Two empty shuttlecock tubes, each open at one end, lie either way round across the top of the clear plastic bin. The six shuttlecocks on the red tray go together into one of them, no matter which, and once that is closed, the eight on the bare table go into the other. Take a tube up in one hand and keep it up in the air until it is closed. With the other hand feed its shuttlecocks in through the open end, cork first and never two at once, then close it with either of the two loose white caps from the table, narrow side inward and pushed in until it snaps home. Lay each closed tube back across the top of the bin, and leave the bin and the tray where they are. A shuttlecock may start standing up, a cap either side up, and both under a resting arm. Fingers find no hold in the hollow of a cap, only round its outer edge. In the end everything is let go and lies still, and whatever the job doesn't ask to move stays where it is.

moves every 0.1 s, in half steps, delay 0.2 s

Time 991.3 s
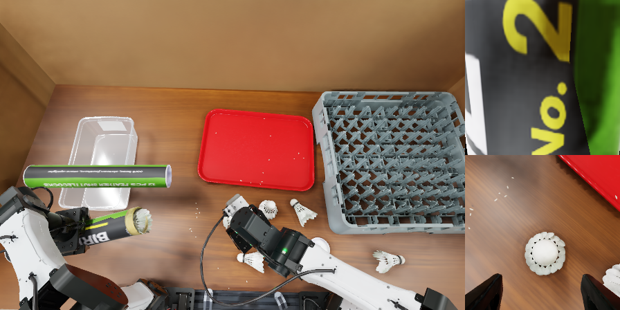C566 R507694284465583544577499564056 L404695276507600501485500599068

hold
R492524508
R487544517
R487562517
R498562504494498492500
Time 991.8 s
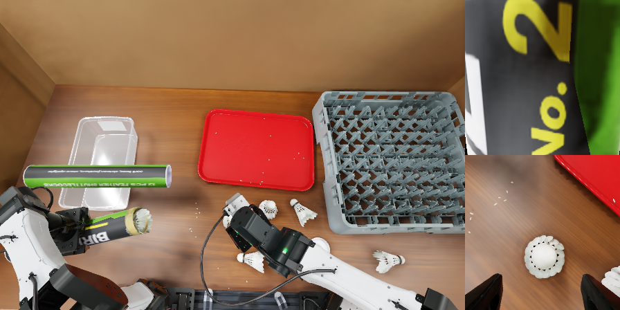C566 R506694285463581545578500563056 L404695276507600501485500599068

R498554502496498492500
R492546504496496496500
R494550504496496494500
R498550502496496492500
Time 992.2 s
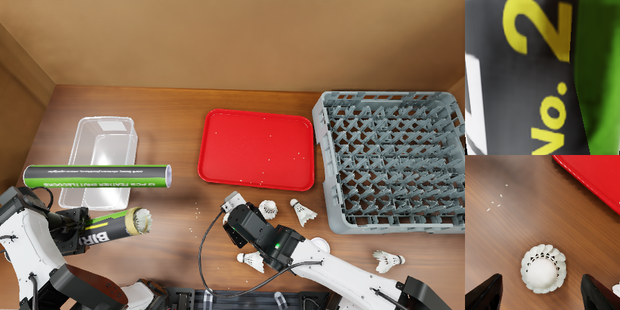C566 R504700288464581546579500562056 L404695276507600501485500599068

R498542498496496494500
R498538498496494494500
R498538500496494494500
R496540500496494494500
